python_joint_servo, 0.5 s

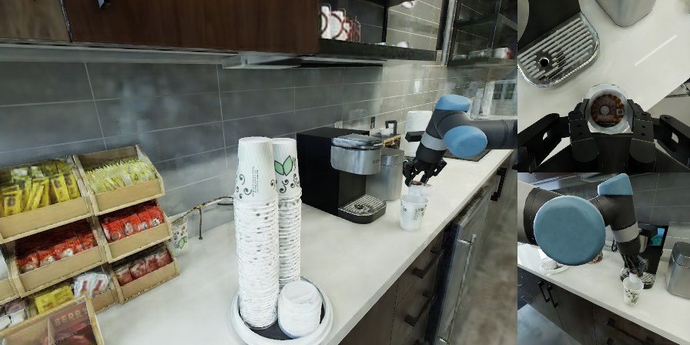R joints -228 -73 90 -128 -83 -16, 577 -395 180, 32 -19 -93, -50 -86 0, 43. Camera 164 510 516, 81 -51 -31, -55 -83 -6
arm.servo_j([-3.976, -1.273, 1.568, -2.231, -1.454, -0.286])
arm.gripper.move(0.043)

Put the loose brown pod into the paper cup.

arm.servo_j([-3.978, -1.238, 1.660, -2.356, -1.454, -0.287])
